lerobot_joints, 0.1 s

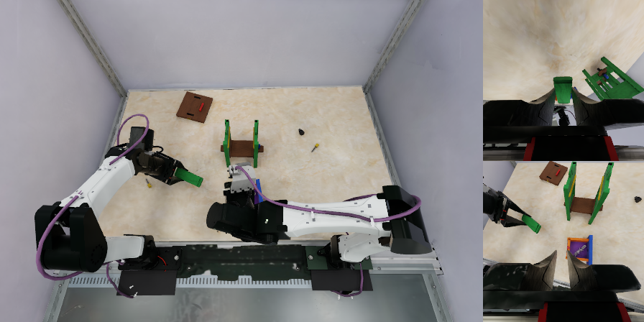R joints 84 84 60 -28 57 55, 163 23 181, 85 25 -46, 22 -97 -13, 22. L joints -4 77 48 -41 14 -68, 267 213 95, 31 -28 -91, 82 -40 41, 33. Camera -108 -19 862, 48 3 -88, 0 -100 -3
{"right_j1.pos": 84.4, "right_j2.pos": 84.1, "right_j3.pos": 60.2, "right_j4.pos": -28.4, "right_j5.pos": 56.6, "right_j6.pos": 54.9, "right_grip.pos": 25, "left_j1.pos": -4.1, "left_j2.pos": 76.6, "left_j3.pos": 48.3, "left_j4.pos": -41.1, "left_j5.pos": 14.3, "left_j6.pos": -68.4, "left_grip.pos": 38}

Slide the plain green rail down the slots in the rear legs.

{"right_j1.pos": 75.5, "right_j2.pos": 81.2, "right_j3.pos": 60.4, "right_j4.pos": -16.4, "right_j5.pos": 35.1, "right_j6.pos": 39.1, "right_grip.pos": 25, "left_j1.pos": -5.5, "left_j2.pos": 64.4, "left_j3.pos": 35.7, "left_j4.pos": -26.1, "left_j5.pos": 23.2, "left_j6.pos": -70.6, "left_grip.pos": 26}
